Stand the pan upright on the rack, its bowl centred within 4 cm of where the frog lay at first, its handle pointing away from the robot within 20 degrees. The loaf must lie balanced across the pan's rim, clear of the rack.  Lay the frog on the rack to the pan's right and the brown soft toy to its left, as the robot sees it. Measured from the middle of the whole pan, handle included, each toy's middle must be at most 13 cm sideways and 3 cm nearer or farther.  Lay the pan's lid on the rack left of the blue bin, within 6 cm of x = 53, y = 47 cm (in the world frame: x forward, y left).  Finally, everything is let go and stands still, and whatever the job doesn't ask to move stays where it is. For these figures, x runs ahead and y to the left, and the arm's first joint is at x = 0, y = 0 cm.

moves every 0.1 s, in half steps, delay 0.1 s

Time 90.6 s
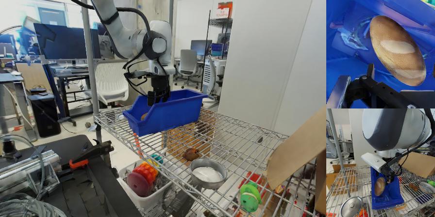C521 R499566419502600502545497589087e445435335

R498534495
R499542497497498503500
R498544499
R499542502500496500500
R500530504
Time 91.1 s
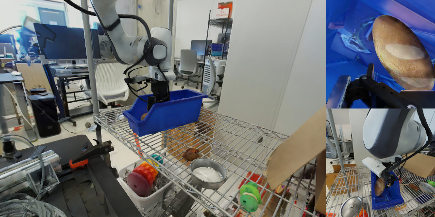C521 R498572418500600500543500590087e446439336

R502518505
R499506502
R496500499
R493498495
R490498492
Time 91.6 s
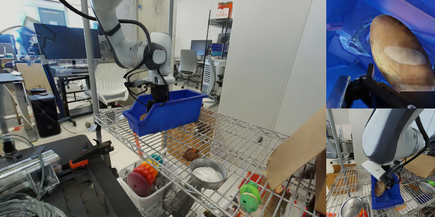C521 R498575418500600499542501591087e446441337

R491498490
R492498488
R494496489
R494496489
R493494491503496499460
